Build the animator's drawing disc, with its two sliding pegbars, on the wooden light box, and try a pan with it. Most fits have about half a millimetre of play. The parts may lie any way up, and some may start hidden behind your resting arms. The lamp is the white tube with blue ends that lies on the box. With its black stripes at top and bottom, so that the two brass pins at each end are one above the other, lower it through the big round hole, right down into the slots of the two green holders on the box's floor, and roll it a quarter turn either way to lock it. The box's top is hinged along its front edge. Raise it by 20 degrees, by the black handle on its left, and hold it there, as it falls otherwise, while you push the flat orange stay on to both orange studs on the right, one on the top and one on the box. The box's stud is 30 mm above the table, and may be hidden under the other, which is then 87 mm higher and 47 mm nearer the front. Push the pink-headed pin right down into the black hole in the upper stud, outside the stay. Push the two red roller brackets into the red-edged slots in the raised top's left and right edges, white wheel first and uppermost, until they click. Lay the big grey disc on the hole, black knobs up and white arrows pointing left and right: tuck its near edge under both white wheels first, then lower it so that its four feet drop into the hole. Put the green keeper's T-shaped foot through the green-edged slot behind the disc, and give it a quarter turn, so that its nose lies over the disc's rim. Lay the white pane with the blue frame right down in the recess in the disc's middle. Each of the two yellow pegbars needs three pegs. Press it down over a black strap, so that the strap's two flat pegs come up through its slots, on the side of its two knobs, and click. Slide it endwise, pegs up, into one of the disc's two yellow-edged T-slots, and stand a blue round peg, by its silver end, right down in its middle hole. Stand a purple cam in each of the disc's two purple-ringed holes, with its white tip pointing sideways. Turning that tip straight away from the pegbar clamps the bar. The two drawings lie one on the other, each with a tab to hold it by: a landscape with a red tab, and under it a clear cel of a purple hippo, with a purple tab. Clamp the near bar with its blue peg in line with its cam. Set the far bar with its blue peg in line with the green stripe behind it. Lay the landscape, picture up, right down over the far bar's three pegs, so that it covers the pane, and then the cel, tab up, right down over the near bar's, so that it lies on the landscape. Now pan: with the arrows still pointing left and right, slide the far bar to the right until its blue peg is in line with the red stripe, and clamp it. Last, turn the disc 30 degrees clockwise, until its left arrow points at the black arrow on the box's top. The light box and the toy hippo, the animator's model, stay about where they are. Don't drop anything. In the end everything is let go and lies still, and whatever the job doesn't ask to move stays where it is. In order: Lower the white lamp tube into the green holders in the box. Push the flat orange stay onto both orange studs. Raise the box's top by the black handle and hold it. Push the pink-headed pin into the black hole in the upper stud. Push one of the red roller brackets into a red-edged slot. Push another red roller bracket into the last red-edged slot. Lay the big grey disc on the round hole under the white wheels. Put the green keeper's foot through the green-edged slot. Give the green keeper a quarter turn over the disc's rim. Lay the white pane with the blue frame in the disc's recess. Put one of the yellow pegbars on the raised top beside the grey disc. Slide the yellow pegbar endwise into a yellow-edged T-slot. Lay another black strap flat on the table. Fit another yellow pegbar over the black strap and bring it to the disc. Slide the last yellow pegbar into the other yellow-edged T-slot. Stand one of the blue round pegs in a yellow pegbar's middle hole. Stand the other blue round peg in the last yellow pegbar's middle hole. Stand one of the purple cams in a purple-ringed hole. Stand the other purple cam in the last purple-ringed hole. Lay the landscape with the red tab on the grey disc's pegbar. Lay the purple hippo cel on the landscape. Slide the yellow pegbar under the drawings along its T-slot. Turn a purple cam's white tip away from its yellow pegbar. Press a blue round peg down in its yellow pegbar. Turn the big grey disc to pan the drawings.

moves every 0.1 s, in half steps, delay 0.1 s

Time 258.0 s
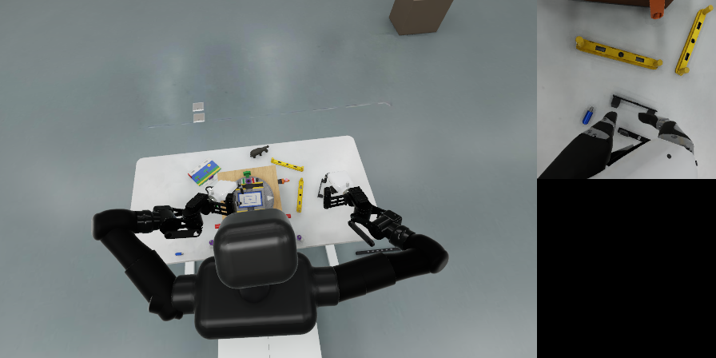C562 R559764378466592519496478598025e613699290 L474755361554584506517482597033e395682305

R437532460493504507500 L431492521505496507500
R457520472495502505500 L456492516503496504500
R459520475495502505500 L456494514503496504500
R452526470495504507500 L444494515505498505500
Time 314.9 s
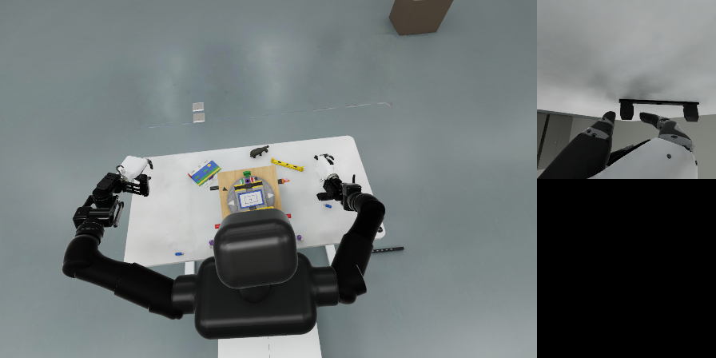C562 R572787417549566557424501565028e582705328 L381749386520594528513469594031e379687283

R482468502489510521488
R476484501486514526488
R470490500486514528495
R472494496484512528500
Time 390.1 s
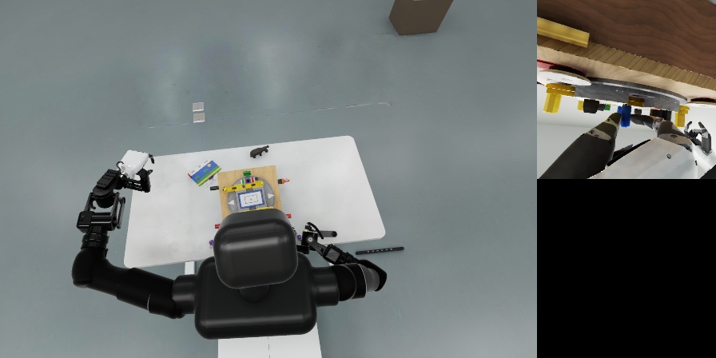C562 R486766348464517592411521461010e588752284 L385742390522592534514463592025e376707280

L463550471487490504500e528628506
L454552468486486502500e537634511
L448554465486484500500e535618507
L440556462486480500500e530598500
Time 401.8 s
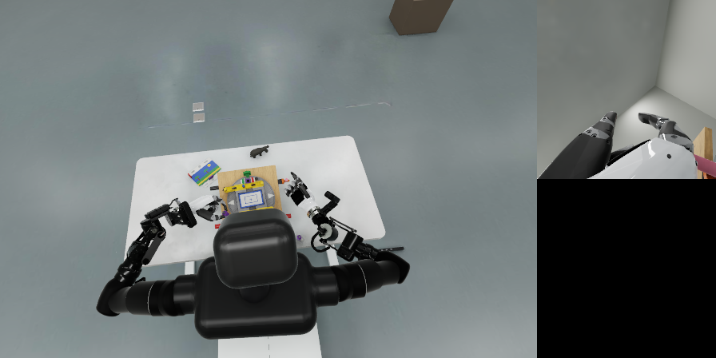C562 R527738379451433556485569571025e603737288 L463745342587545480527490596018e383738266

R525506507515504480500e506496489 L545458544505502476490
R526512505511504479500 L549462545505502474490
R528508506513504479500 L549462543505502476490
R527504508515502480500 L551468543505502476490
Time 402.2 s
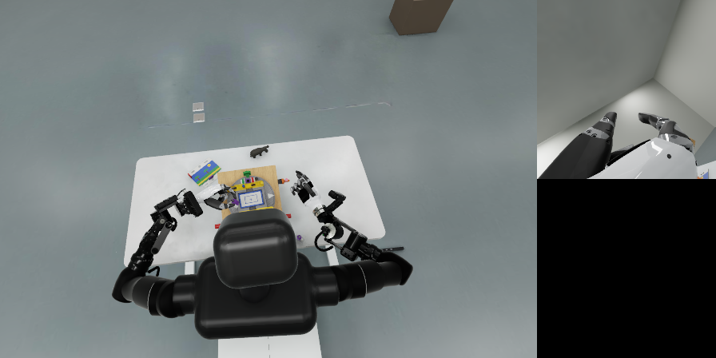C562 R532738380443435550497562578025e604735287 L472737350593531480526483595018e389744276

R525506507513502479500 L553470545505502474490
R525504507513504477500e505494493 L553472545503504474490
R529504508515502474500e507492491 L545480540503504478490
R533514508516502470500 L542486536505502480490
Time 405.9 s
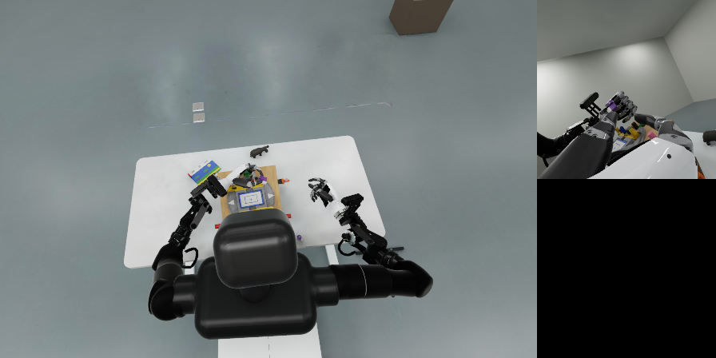C562 R541740370416455530510542590018e611724277 L495732371597495477521467592018e413752296

R466496469479488525500
R465498477479488525500
R462498483478488527500
R461494493480488528500
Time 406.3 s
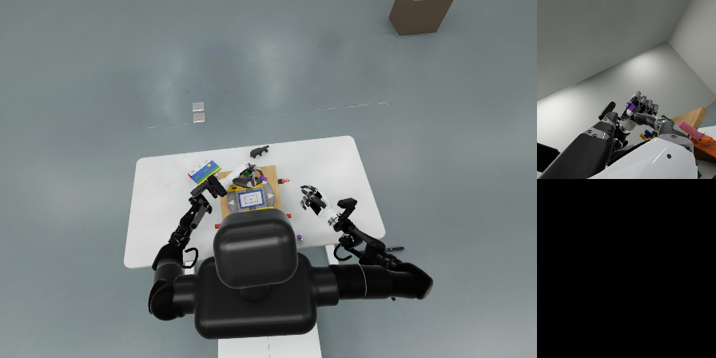C562 R534741364422445531493557582018e611725276 L495732371597495477521467592018e413752296

R458492497480486528500
R457492505481488526500
R454492512481488526500
R449490520480488528500
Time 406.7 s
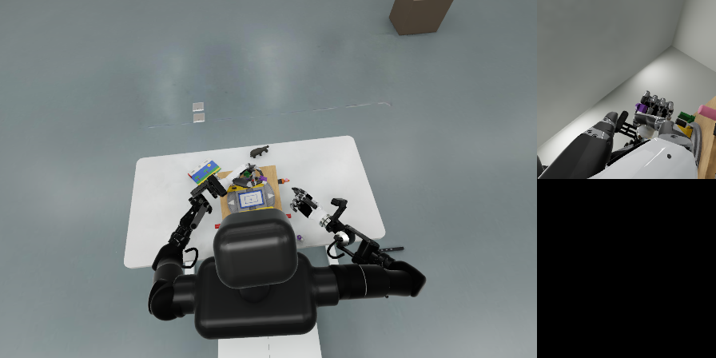C562 R525741364431437534474566570018e608730279 L495732371597495477521467592018e413752296

R446490525480488528500
R443490533483488526500
R447490537485490522500
R460490529490494517500e464536528
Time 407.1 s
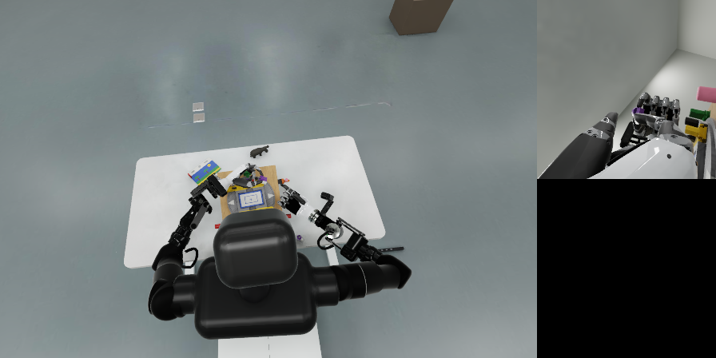C562 R515741370440430539456569557018e602738285 L495732371597495477521467592018e413752296

R467490524494496511500e469528522
R469494522495496507500
R473494521495496505500
R480494516497498506500
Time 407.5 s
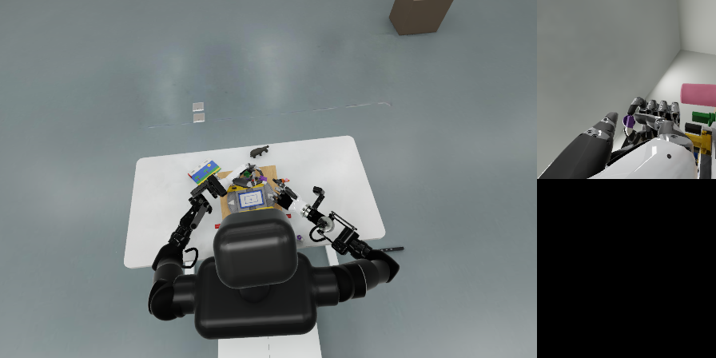C562 R508740374444428541449569552018e596743290 L495732371597495477521467592018e413752296

R483492506
R484492500
R486492498
R488492496
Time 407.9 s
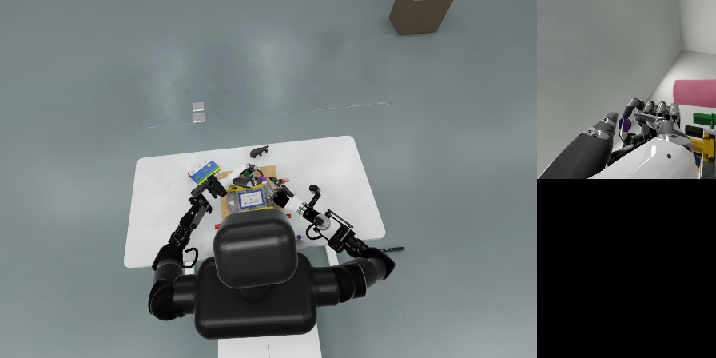C562 R505740375445427541448568551018e594745292 L495732371597495477521467592018e413752296

R490492497
R488492496
R488492496
R494494499
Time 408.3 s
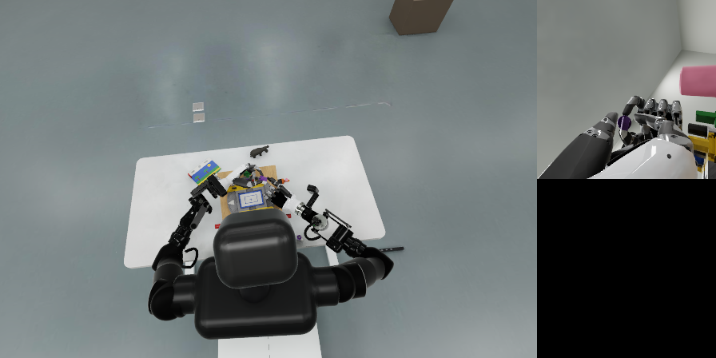C562 R503739375445427541448568551018e593745293 L495732371597495477521467592018e413752296

R498496500
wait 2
R496496499
R492494499
R490494497
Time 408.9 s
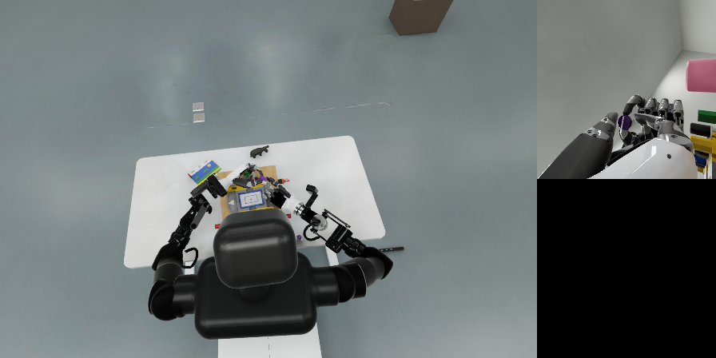C562 R502738375445427541448568551018e593745293 L495732371597495477521467592018e413752296

R490494497
R490494497
R492494497
R490494497
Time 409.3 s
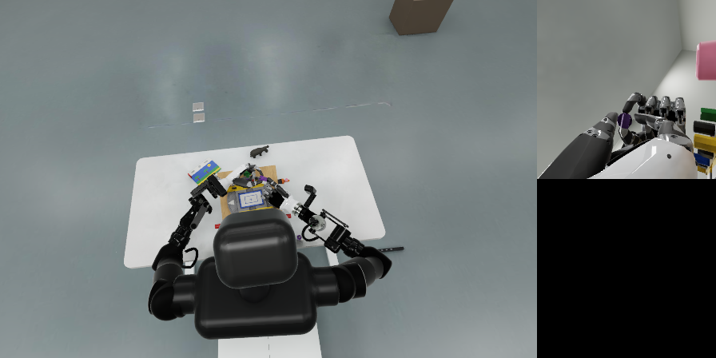C562 R500737374445427541448568551018e592746294 L495732371597495477521467592018e413752296

R490494497
R490494497
R496496499
hold
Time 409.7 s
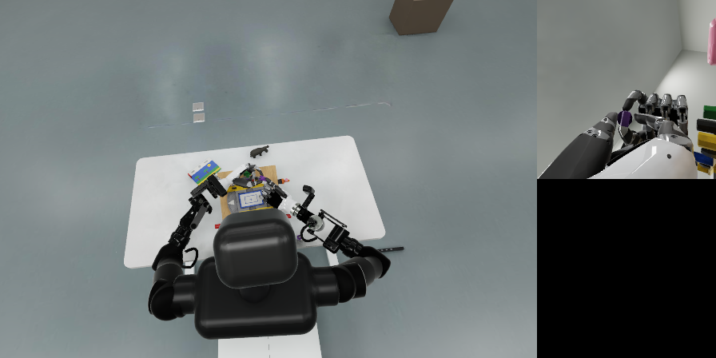C562 R498737373445427541448568551018e591746294 L495732371597495477521467592018e413752296

hold
hold
R500498500498500500484
R500498500498500500484
hold
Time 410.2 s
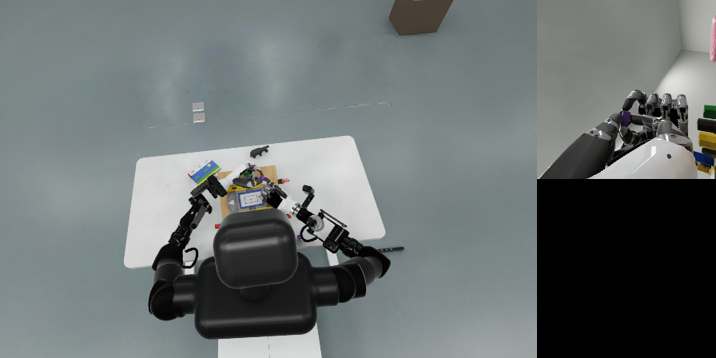C562 R498737373445428542448569551007e591746294 L495732371597495476521467592018e413752296

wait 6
L500500500500500498524
L500500500500500498524
L500500500500500500516
L502500498500500500505
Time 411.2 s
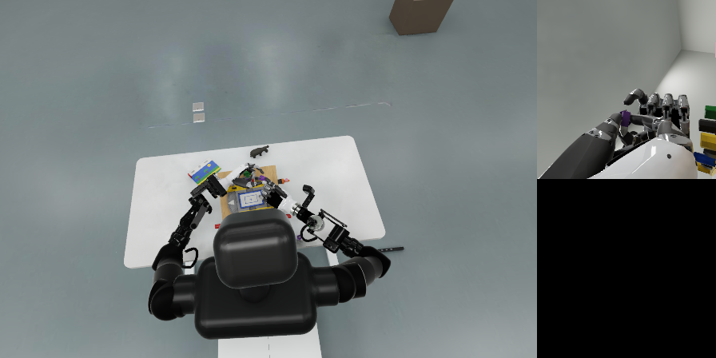C562 R498736373445428542448569550007e592746294 L495732372597494477520467592031e413752296

hold
hold
L486486496e482490502
L472472494e472486498
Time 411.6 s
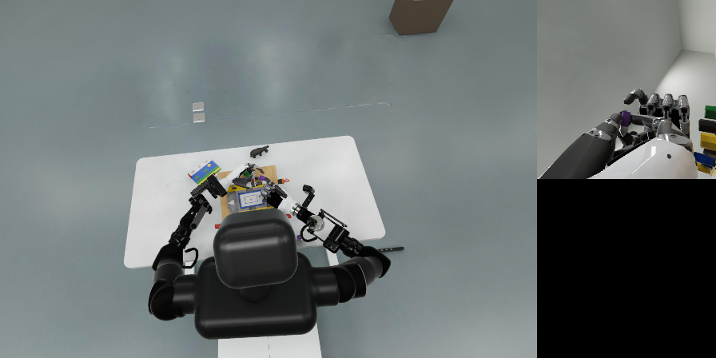C562 R498736373445428542448569550007e592746294 L495732371597494477520467592032e412752296

L445478501503496510495
L431488503504494517495
L443494507502494514500
L445504507502492516500
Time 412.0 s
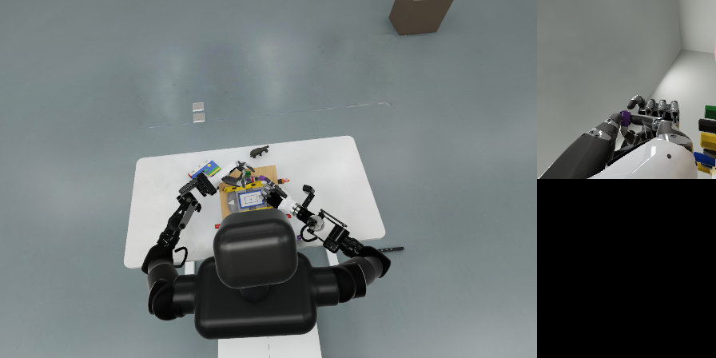C562 R498736373445428542448569550007e592746294 L485728371598501479520468592032e404748294

L434510508505490523500
L428512511505490525500
R496498501509498491496 L430512511503490525500
R494496501516498484496 L428512511505490525500
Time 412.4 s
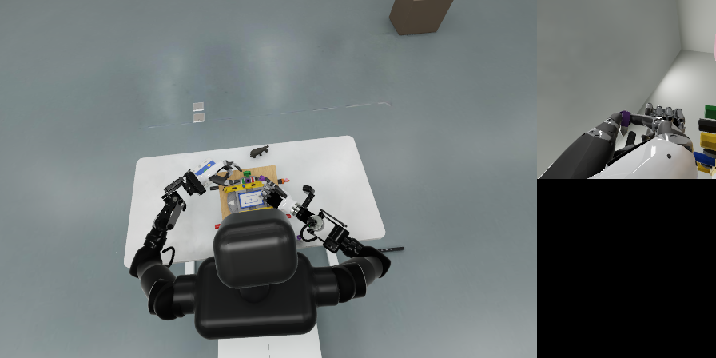C562 R498736373444428541448569551007e592746295 L472731373598516485520469593032e396744291

R496494503516498482496 L430510511505490525500
R496496503516496482496 L430508511505490525500
R496494503519496480496 L428510511505488525500
R496494503518498482496 L430508509505490523500
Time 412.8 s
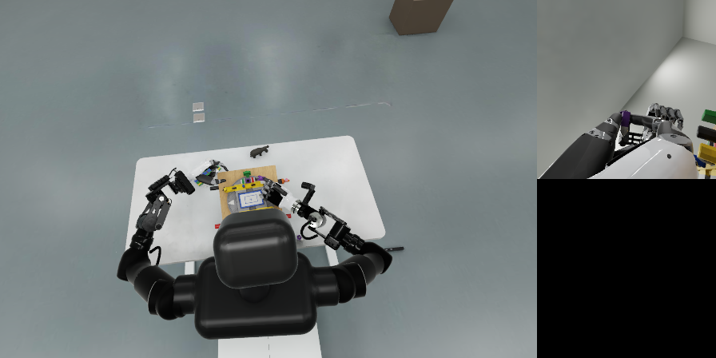C562 R497735374434431531456568558007e593743297 L459733375594533492519469593032e389738288

R496494503518498482496 L430510509503490525500
R496494503517498480496 L428510511503490525500
R496494503516498482496 L434508512505490523500
R498494500511498489496 L459504507502494514500
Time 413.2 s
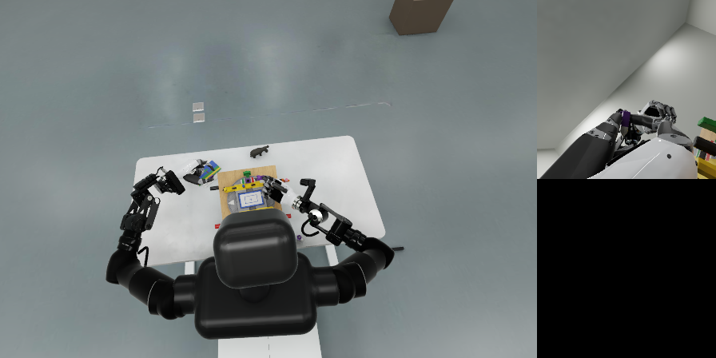C562 R495734374425437521463566566007e594740300 L445736377587549499518470594032e384732286

R498498502507498491496 L467502506503494510500
R498498502507498491496 L465502506503494510500
R500496502509500491496 L465502506503496510500
R500500502507500493496 L471502504501496510500
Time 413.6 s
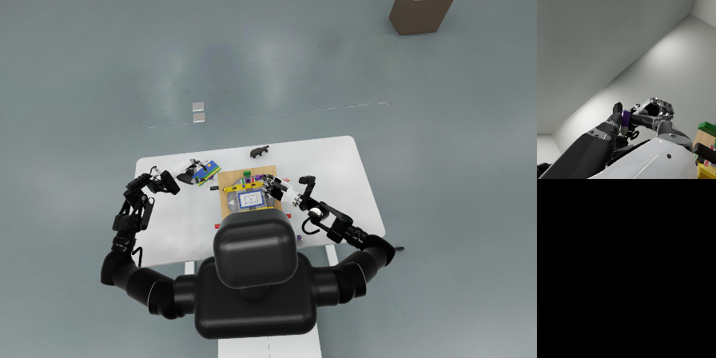C562 R495733374421441516467564570007e594738302 L438737378582556503517469594032e382729284

R498498502505498495496 L477502503501496508500
R498498502505498495496 L482502502501498506500
R500498500505500495496 L486500502501498504500
L486500502
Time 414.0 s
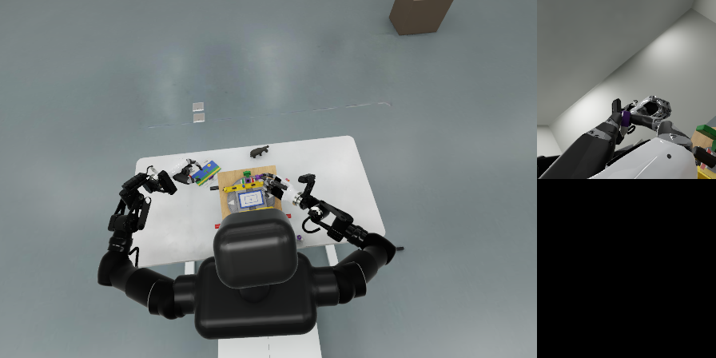C562 R494733374419443514469562572007e595737303 L434738378579561505517470594032e381727283

R500500500502500496496 L486500502501498504500
R498500500504500497496 L485502504501498506500
L488500502
L494498501
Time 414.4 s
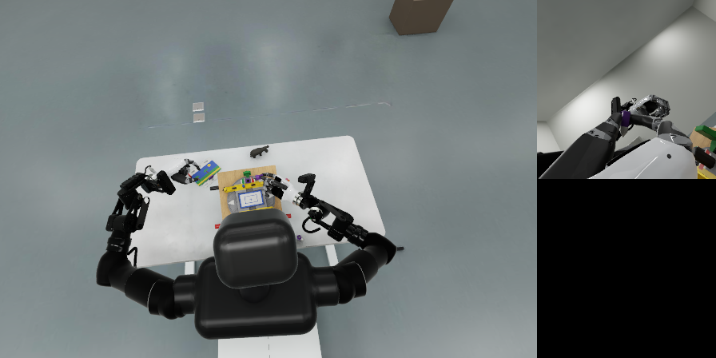C562 R494733374418445513470562573007e595737303 L432738378577563506517470594032e381726283

L496498501
hold
hold
hold
hold
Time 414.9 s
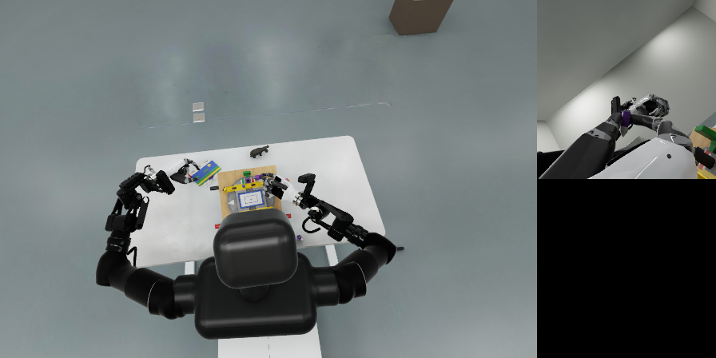C562 R494733374418445513470561573007e595736304 L432738379577563507517470594032e380726283

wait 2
R496502501512498487496 L473506505503494510500
R492506503521496477496 L447510507504492519500
R495504505523496475496 L432512509503490523500
R495502505521496477496 L428512511505488525500
R497500506516498484496 L444506509503492521500
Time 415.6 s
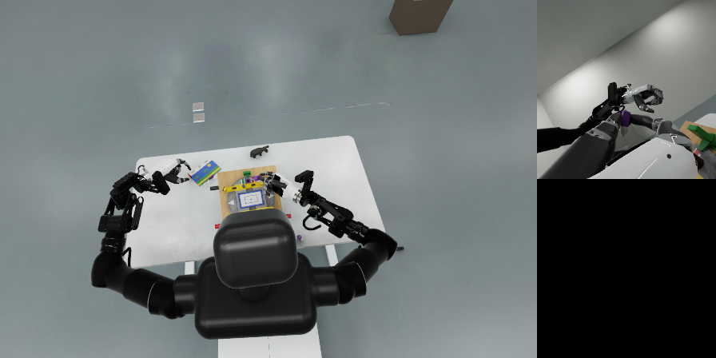C562 R492734374410457503476555580007e595733306 L421741380567573512515470594032e379723281

R498500504516498484496 L445508507504492519500
R496506503519498480496 L436510510505490523500
R498502504516498484496 L445510507504492519500
R496502503516498484496 L447508507504492519500
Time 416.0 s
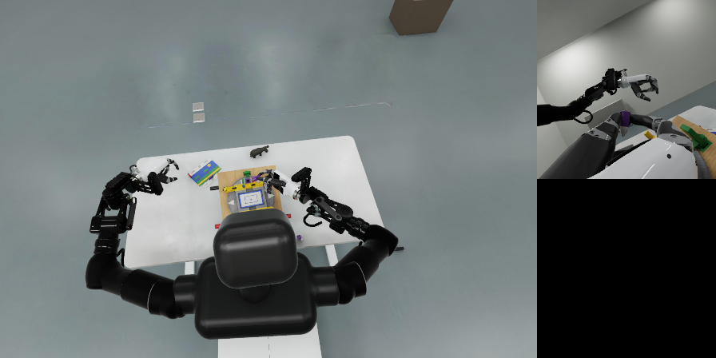C562 R491734374405468497481547586007e595730309 L409743382554582518514470594032e377719280

R496504503519498478496 L436510510503490523500
R497500506516498484496 L446506509504492519500
R496498503516496484496 L446506509504492519500
R494504503519496480496 L436510510505492523500
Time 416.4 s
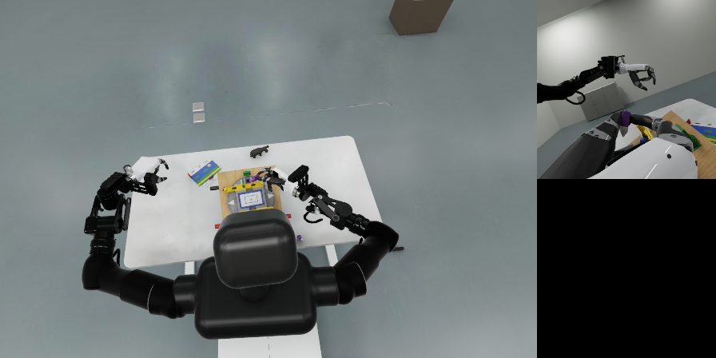C562 R490735375402482492485538591007e595727311 L397745384541588523513470594032e376717279

R496500503516498484496 L447508507504492519500
R496502503518498482496 L461506505502494514500
R494506503523496475496 L465504508502494514500
R492502503526496473496 L467504506503494510500
